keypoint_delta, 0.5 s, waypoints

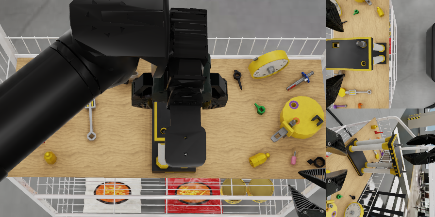R 225 839 186, -72 34 61, 65 0 76, 27. L 23 771 295, -1 99 10, -100 -1 0, 78. Camera 1025, 0 94 35, 100 0 0

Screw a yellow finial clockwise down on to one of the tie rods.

R502500518490521467499516497 L473505497515509481523492504
